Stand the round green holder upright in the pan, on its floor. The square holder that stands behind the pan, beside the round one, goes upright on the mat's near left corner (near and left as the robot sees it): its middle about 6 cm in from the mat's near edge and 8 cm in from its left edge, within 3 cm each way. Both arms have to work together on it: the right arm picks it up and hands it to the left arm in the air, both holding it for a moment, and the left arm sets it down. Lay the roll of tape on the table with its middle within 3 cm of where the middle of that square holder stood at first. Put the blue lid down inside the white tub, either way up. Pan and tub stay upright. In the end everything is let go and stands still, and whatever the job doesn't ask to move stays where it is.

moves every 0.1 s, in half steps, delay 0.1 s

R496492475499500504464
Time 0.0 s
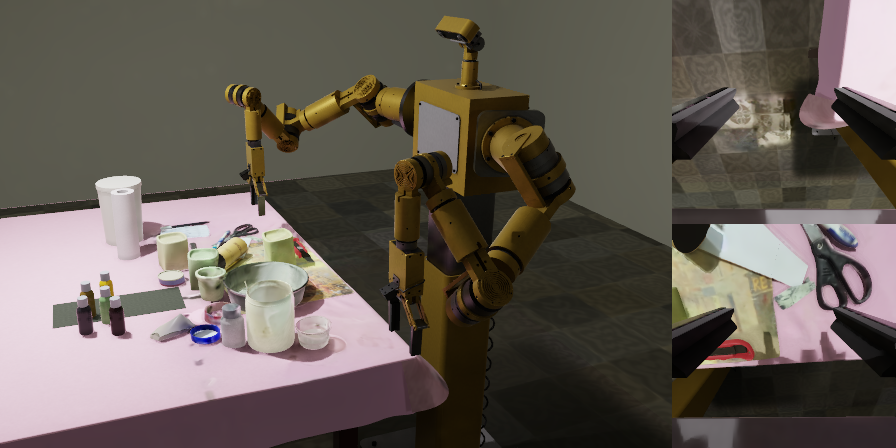C520 R437691801501600503469498595092e460638844 L536690584501600502467499594091e573643557

R496488447498500506464 L498502506
R494478417495498509475 L498502506
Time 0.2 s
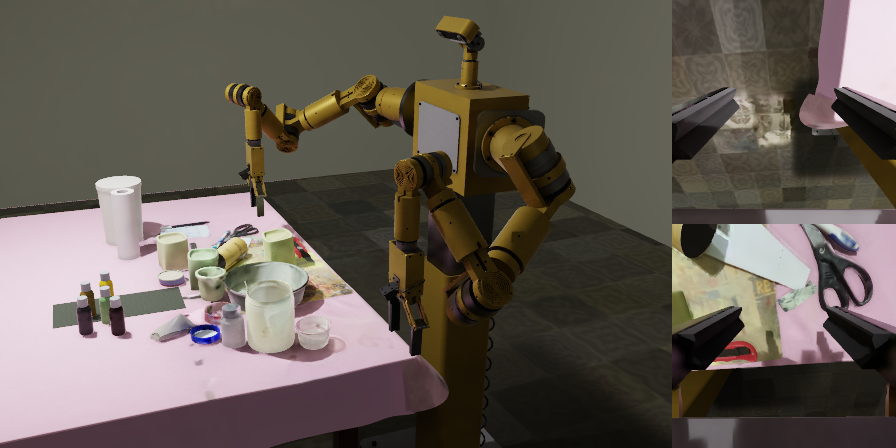C520 R437690798500600502469498595071e459638841 L536690584501600502467499594091e573643557

R492472399492498510495e484472445
R490474392491498512500e484466445
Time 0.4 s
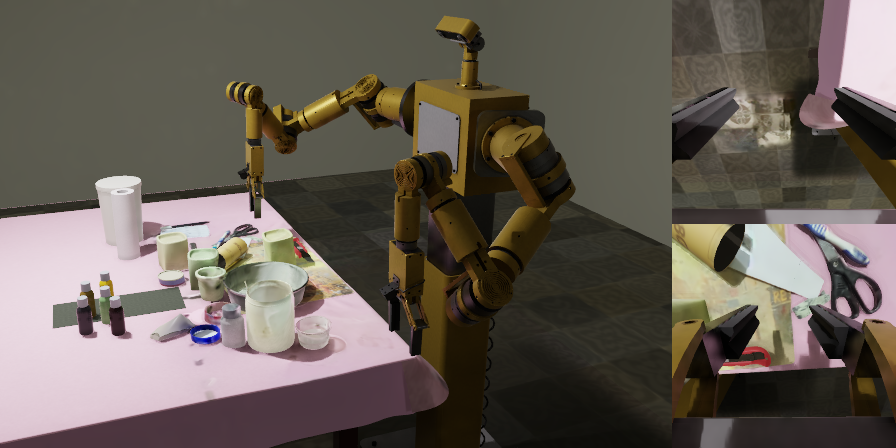C520 R436687786496600499470500595054e458636834 L536690584501600502467499594091e573643557

R488474398495498513500
R492478393493498512500
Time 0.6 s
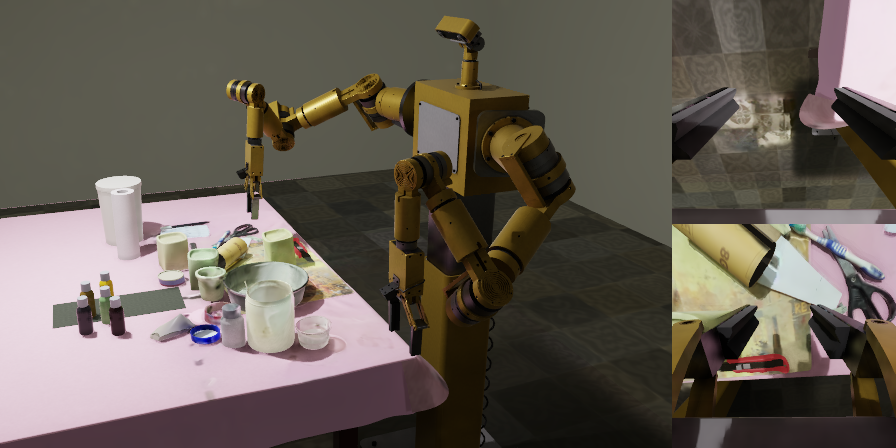C520 R434685779492600498470500595054e457634829 L536690584501600502467499594091e573643557

R493482389491496512500
R493488389493496512500e503480433
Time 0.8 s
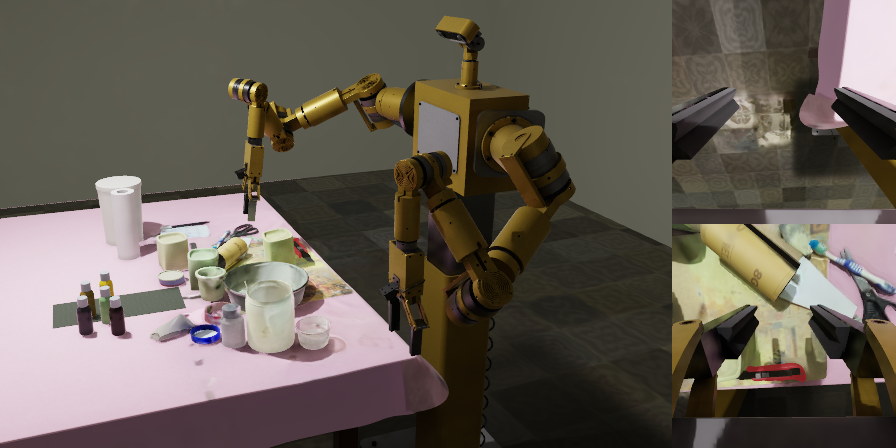C520 R433682768487599495469501595054e457632822 L536690584501600502467499594091e573643557

R493492389493498512500e505480434
R492494393493498512500
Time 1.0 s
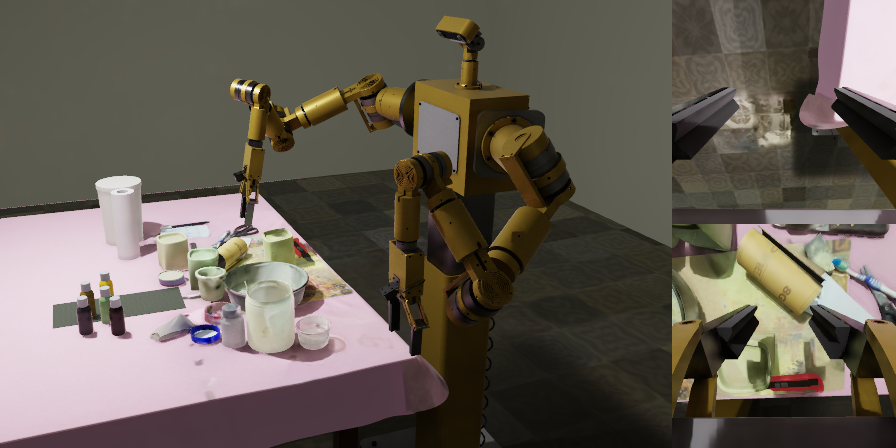C520 R431681753482598492469502595054e457630813 L536690584501600502467499594091e573643557

R494500392494498511500
R497502390494498511500
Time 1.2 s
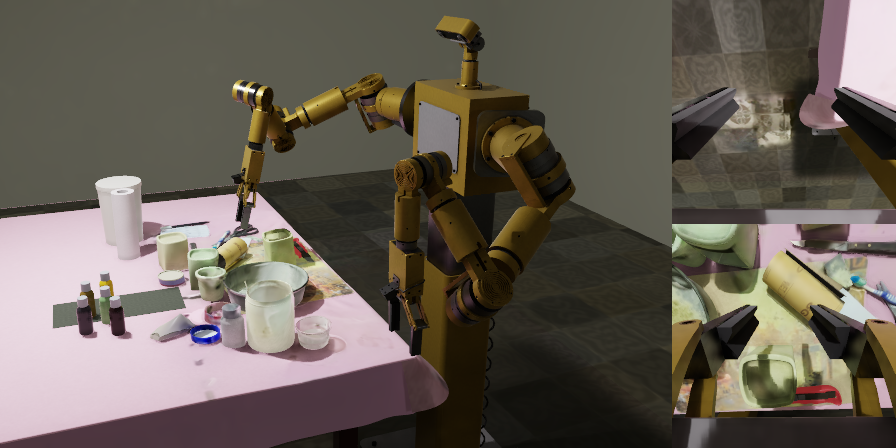C520 R429681742477597489469503595054e459629806 L536690584501600502467499594091e573643557

R498502389494498511500
R498502389493498512500
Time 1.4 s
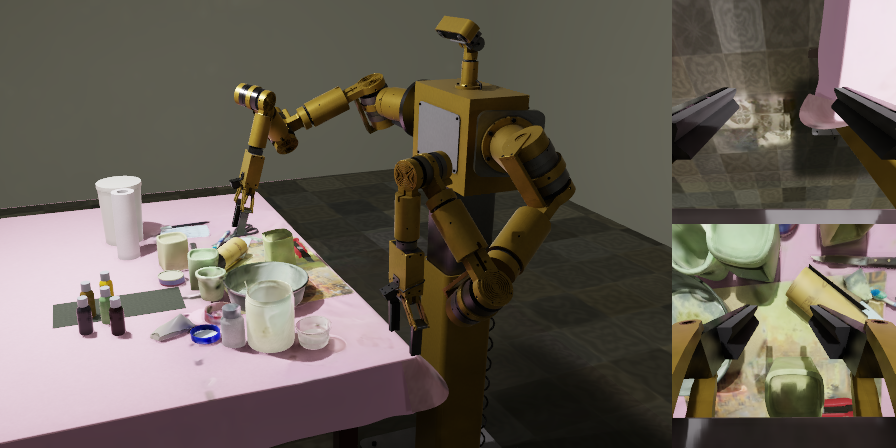C520 R428681734474596488469504595054e461629800 L536690584501600502467499594091e573643557

R499504391493498512500
R499506391494496511500
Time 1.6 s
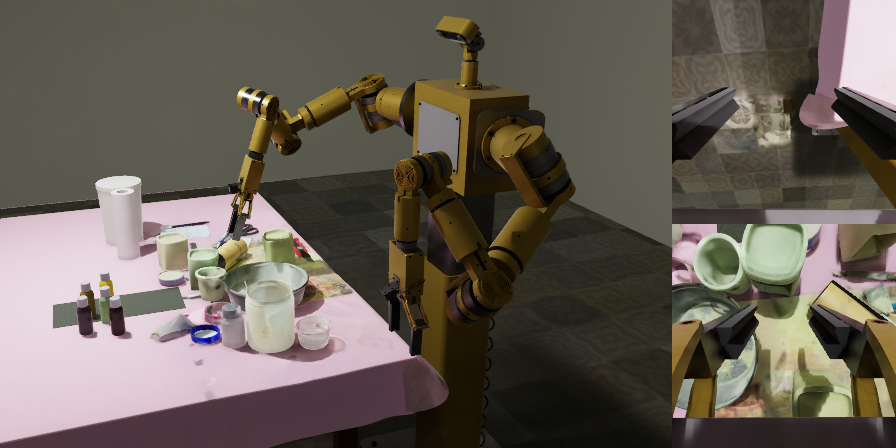C520 R427681723469594485469505595054e463628793 L536690584501600502467499594091e573643557

R499506391494498511500
R500506394493498512500
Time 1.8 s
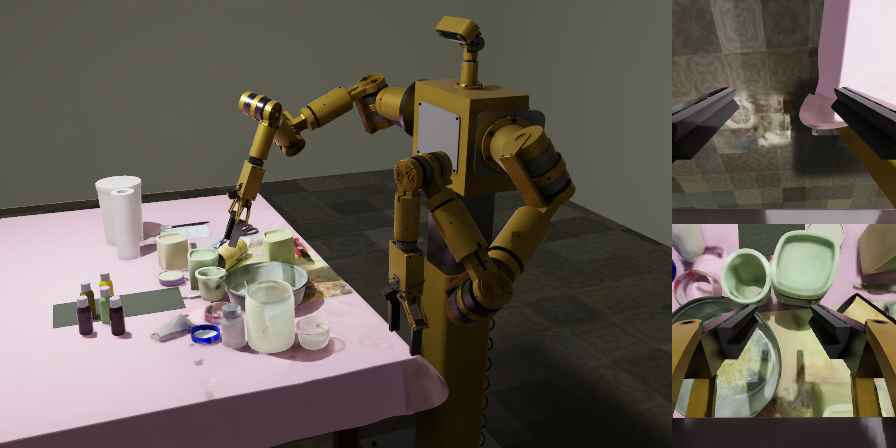C520 R425682712466592483468506595054e467627787 L536690584501600502467499594091e573643557

R501506396494498511500
R503506420497498508500
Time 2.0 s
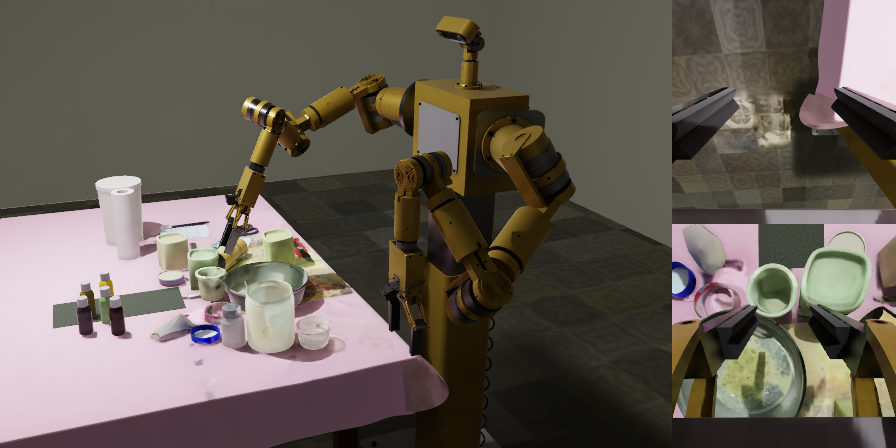C520 R423683698461590480468507594054e472625779 L536690584501600502467499594091e573643557

R506502443498498506500
R506500470
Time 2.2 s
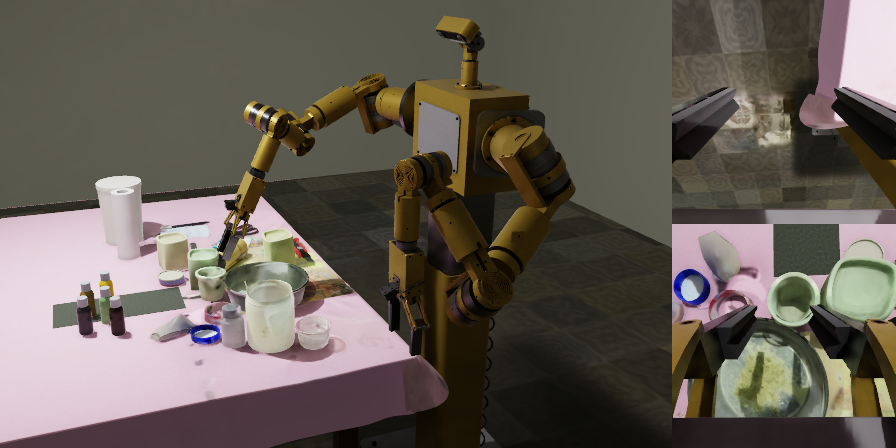C520 R423683692459589479467507594054e474623775 L536690584501600502467499594091e573643557

R507500492
R503500497
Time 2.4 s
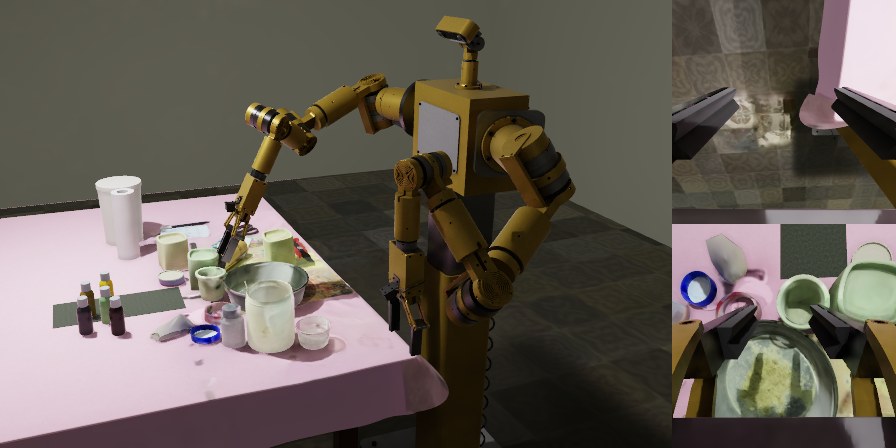C520 R424683691459589479467507594054e475623774 L536690584501600502467499594091e573643557

R501500496
R503502497
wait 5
R488520491500500500480
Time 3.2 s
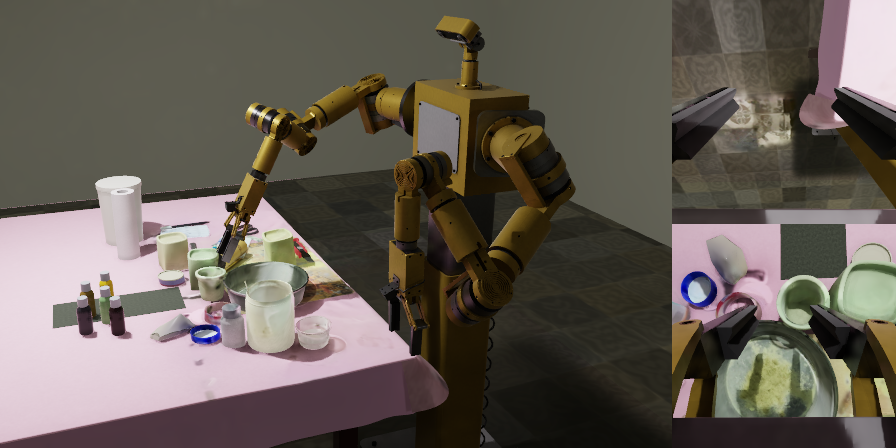C520 R424683691459588479467507594054e475623773 L536690584501600502467499594091e573643557

R478542486500500500480
R479548486500500500488
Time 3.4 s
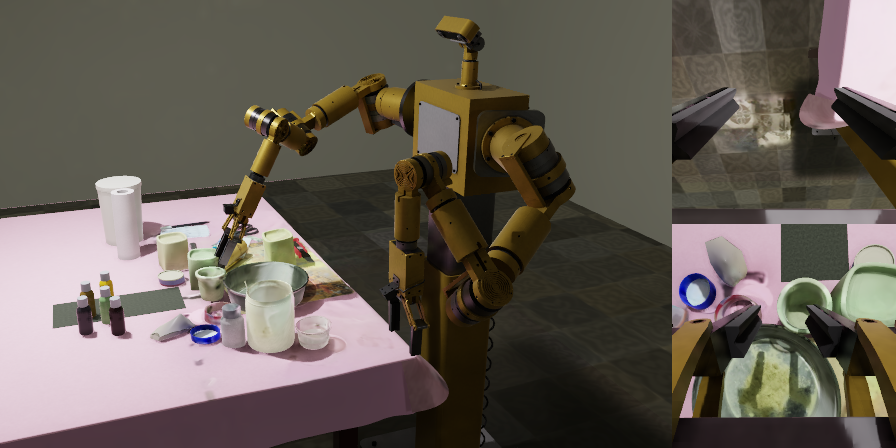C520 R421687689458588479467507594034e476623773 L536690584501600502467499594091e573643557

R481546487
R488534493
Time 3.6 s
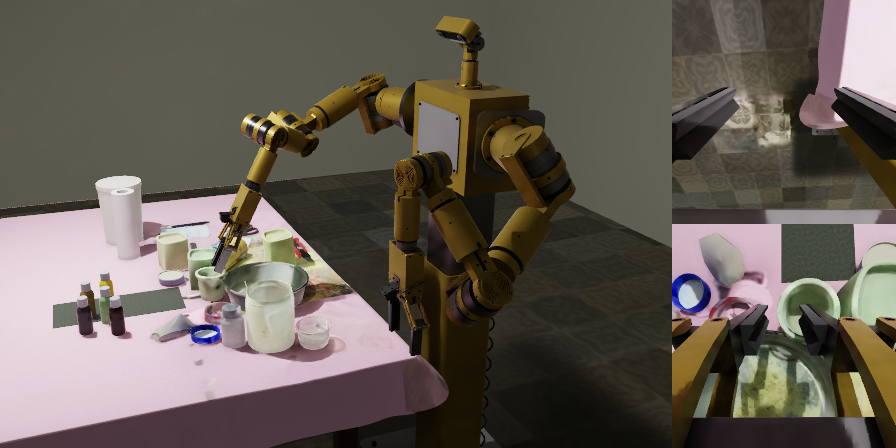C520 R419691688458588478467507594033e477623772 L536690584501600502467499594091e573643557

R495522496
R493516495
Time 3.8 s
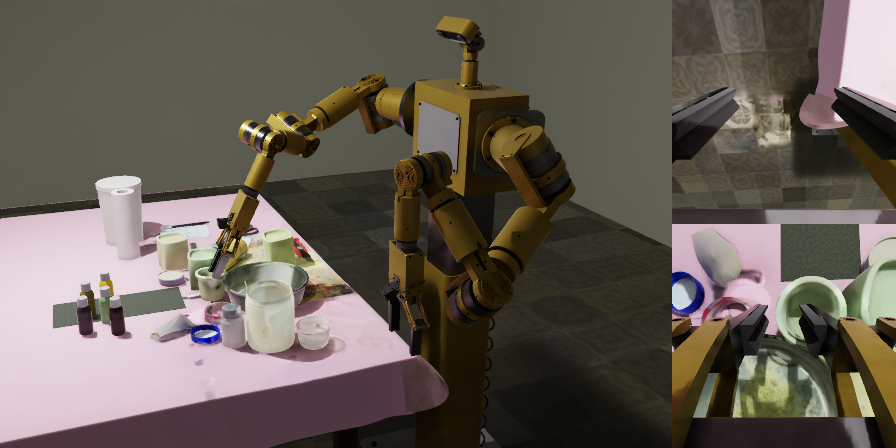C520 R418694687458588478467507594033e478624772 L536690584501600502467499594091e573643557

R493516495
R495516496
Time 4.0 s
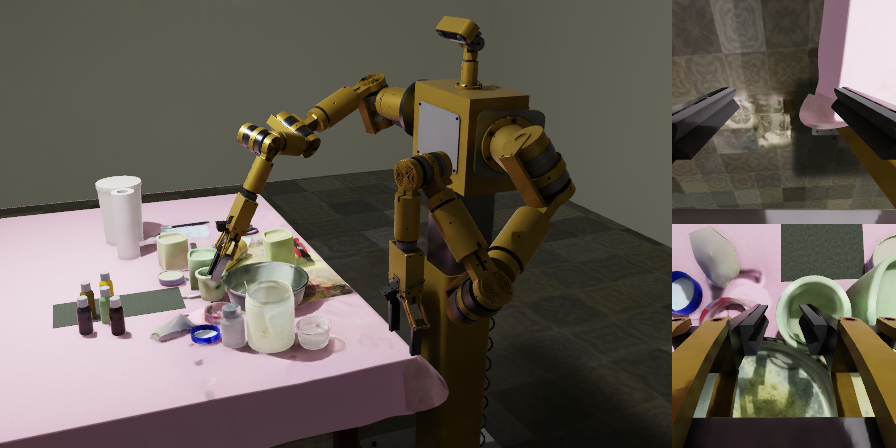C520 R417696687458588479467507594033e478623771 L536690584501600502467499594091e573643557

R495516496
R496512499500500500466
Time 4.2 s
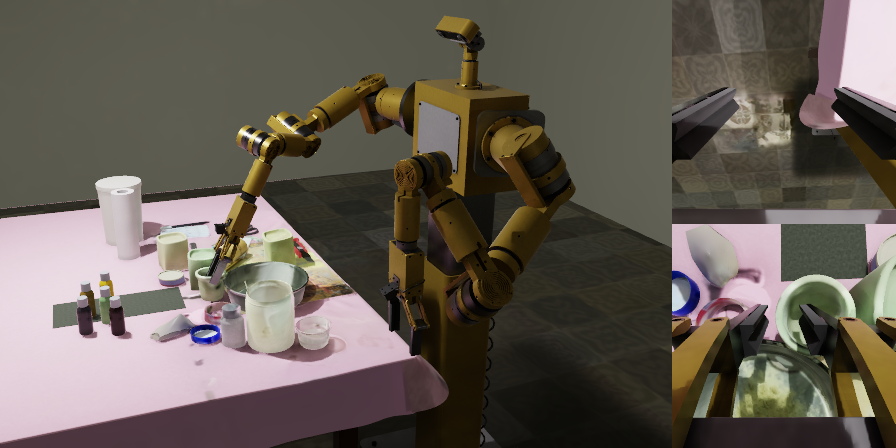C520 R417698687458588479467507594033e478623771 L536690584501600502467499594091e573643557

R498508499500500500466
R499504497500500500479
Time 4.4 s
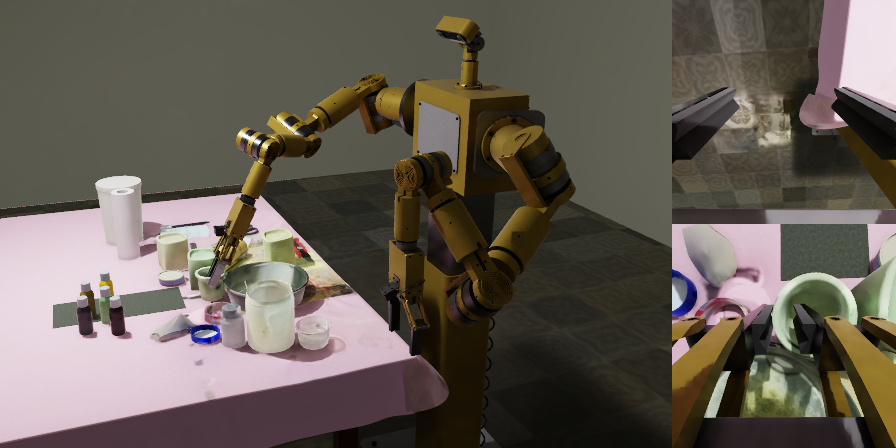C520 R416698686458588479467507594019e479623770 L536690584501600502467499594091e573643557

R500502500500500500484
R500500500500500500484
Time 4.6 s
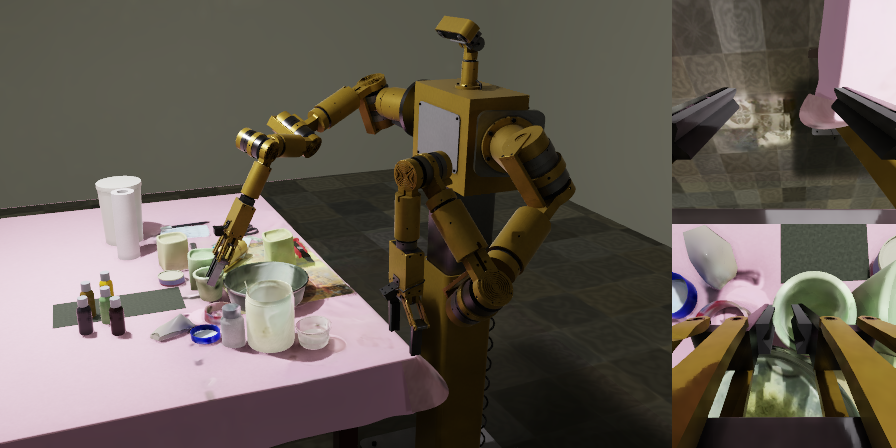C520 R416698686457588479467507594017e479623770 L536690584501600502467499594091e573643557

R500502500500500500484
hold
R500476500
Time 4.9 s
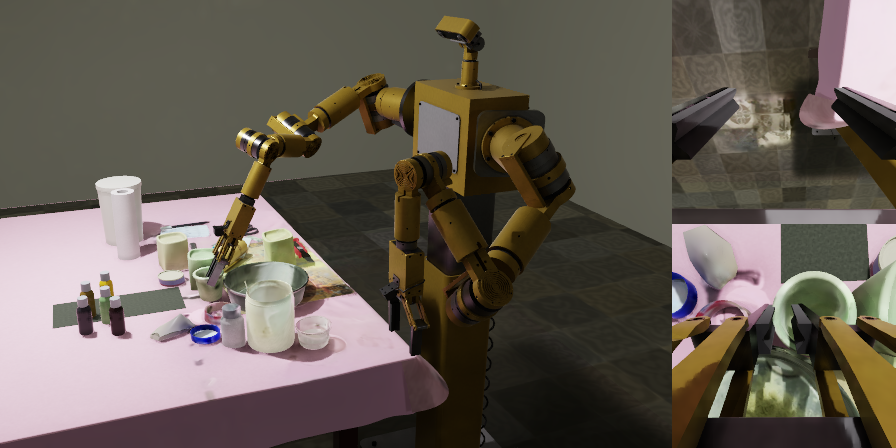C520 R415698686457588479467507594017e479623770 L536690584501600502467499594091e573643557

R499452497
R496424494
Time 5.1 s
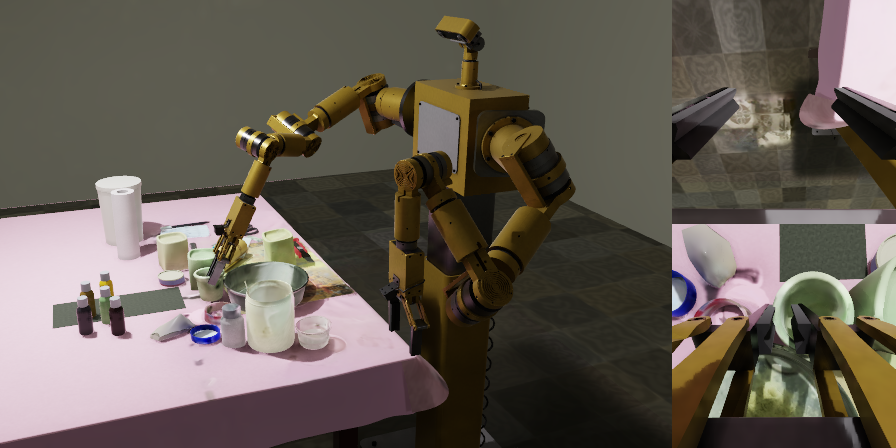C520 R416696687458588479467506594016e478622770 L536690584501600502467499594091e573643557

R495402492
R505420491500494500490
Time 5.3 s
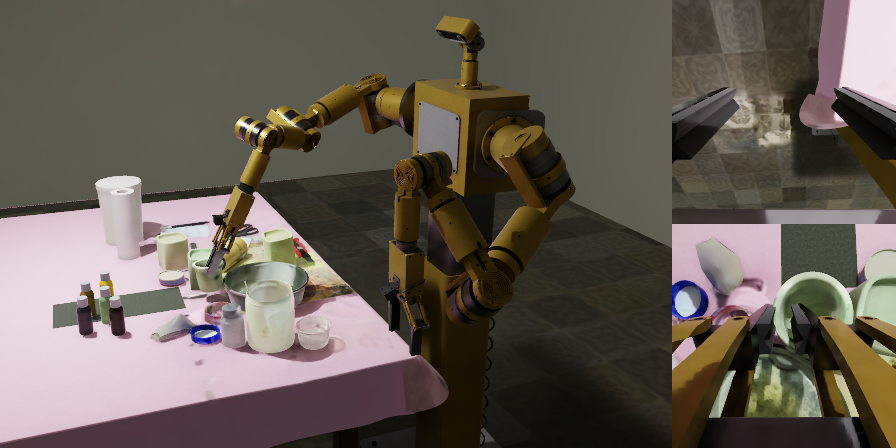C520 R416688686458588479467506594015e478617769 L536690584501600502467499594091e573643557

R518446492499488502490
R541474498501480503490
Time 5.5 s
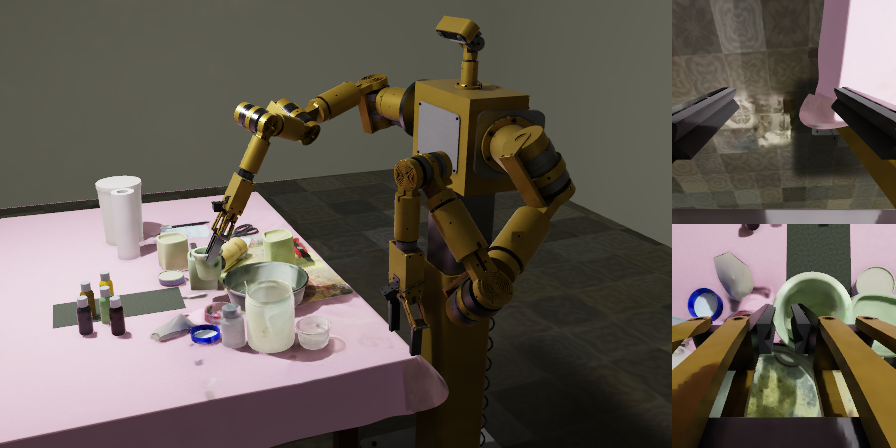C520 R417680685459588477464507593015e477614769 L536690584501600502467499594091e573643557

R563496503503470503490
R566506505503468503490
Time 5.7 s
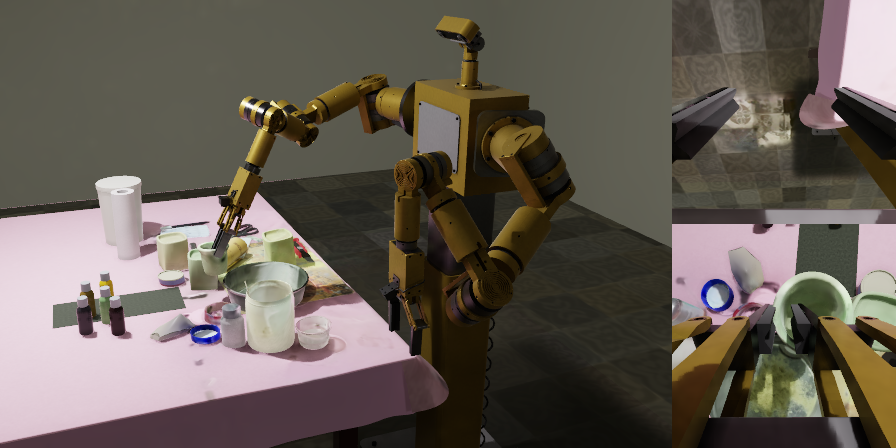C520 R423677684460588474455506589015e476616771 L536690584501600502467499594091e573643557

R564506506503470503490
R564504506503470503490
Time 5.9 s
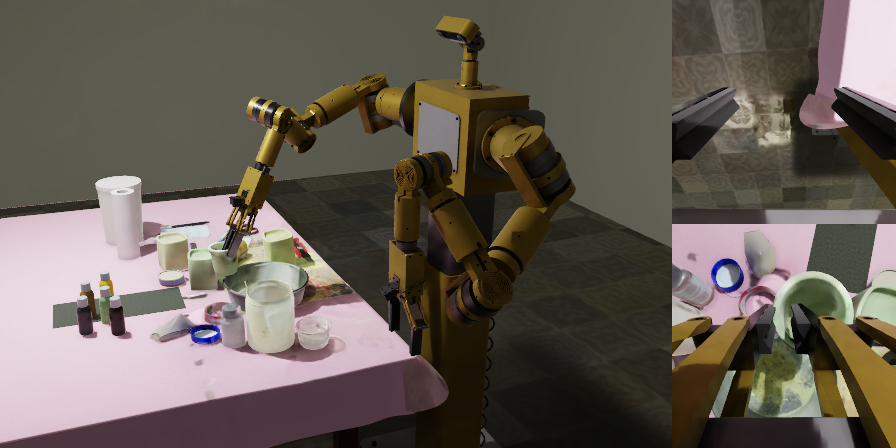C520 R433678685463588470442504581015e474622775 L536690584501600502467499594091e573643557

R566504505503470503490
R575512506503466503490
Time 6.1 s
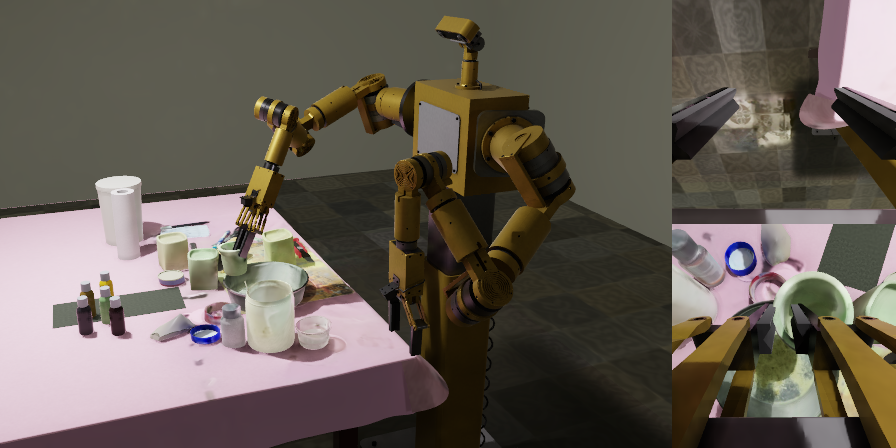C520 R440678685466588466433502574015e473625777 L536690584501600502467499594091e573643557

R582518504505462504490
R562522505504470501490
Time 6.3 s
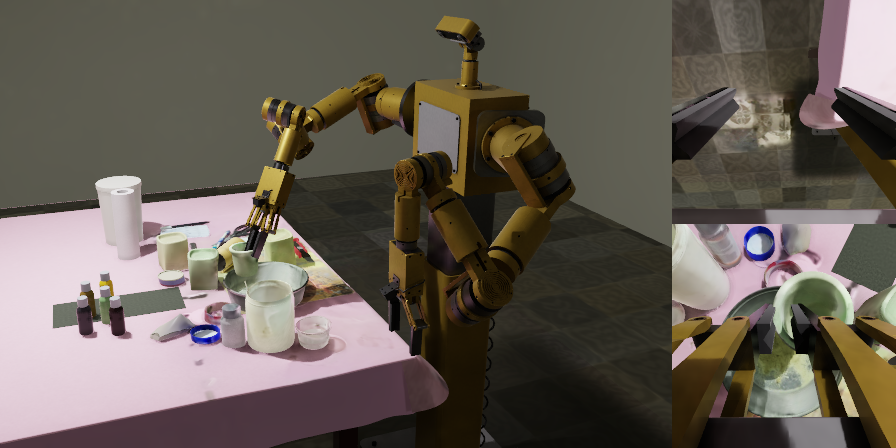C520 R447679685469588464425501566015e473628779 L536690584501600502467499594091e573643557

R545522504502480501490
R538538505503484503490
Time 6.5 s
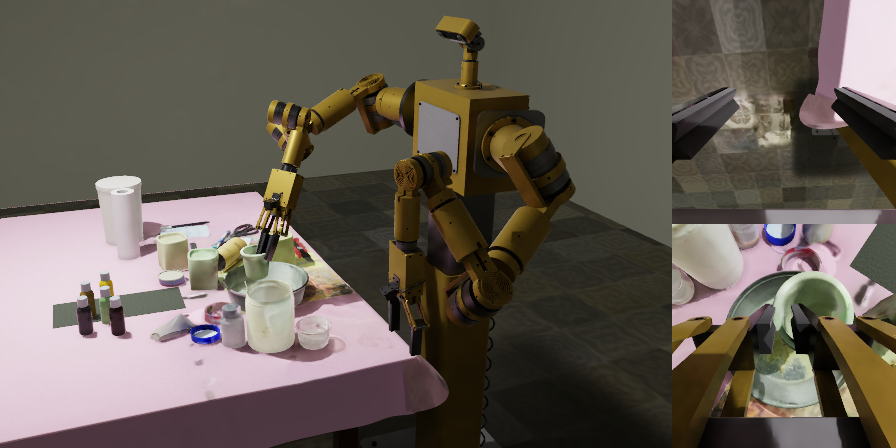C520 R454682686473588462418499557015e473631781 L536690584501600502467499594091e573643557

R539554503504482501490
R523556502502490501490
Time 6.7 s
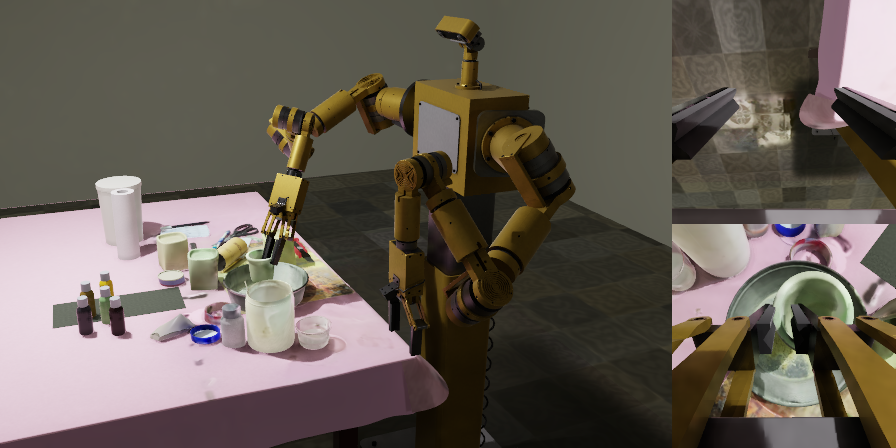C520 R457686686474588461415498553015e473633782 L536690584501600502467499594091e573643557

R506550502
R503536503
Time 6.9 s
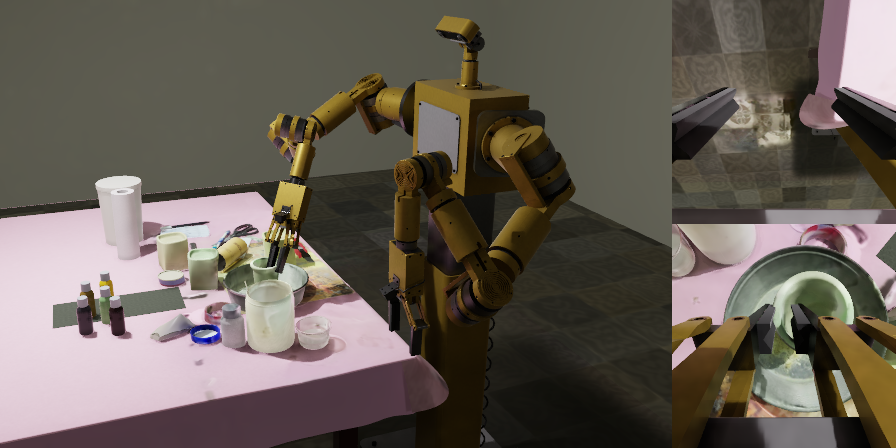C520 R459692686475588461414498550015e474637784 L536690584501600502467499594091e573643557

R501524503
R499514502501500498521
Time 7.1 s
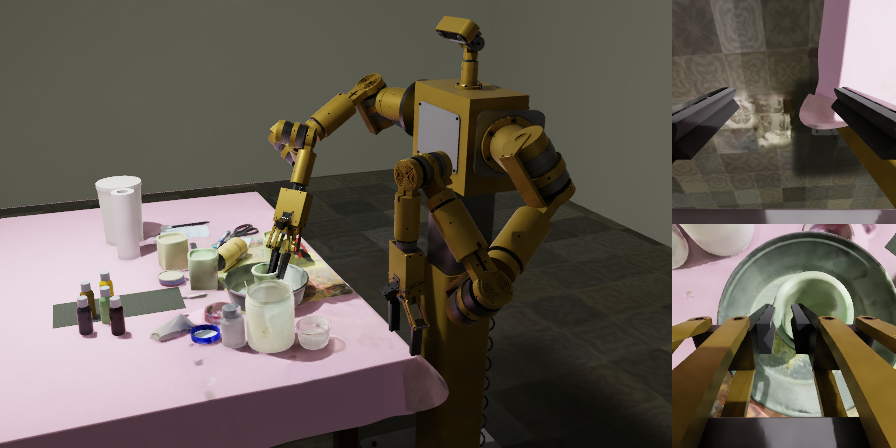C520 R460695686475588461414498550015e474639784 L536690584501600502467499594091e573643557

R499506502501500498521
R497502501500500500518
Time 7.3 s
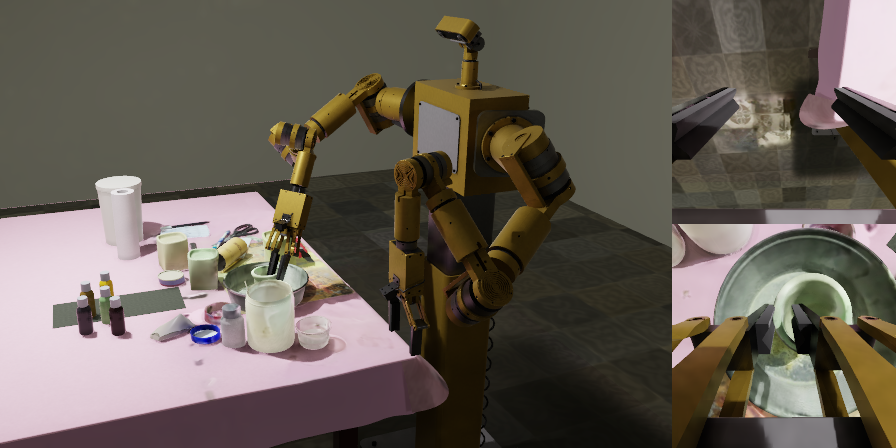C520 R459696687475589461414498550032e474639785 L536690584501600502467499594091e573643557

hold
hold
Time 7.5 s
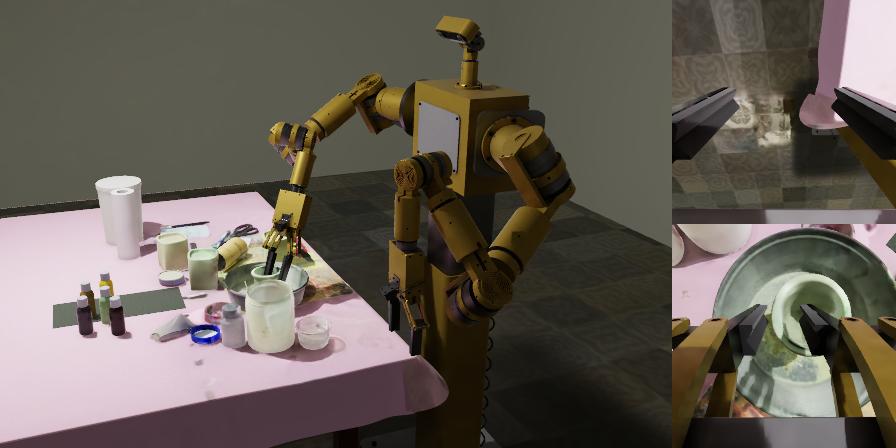C520 R459696687475589461414498550034e474639785 L536690584501600502467499594091e573643557

hold
R507476511
R512452521
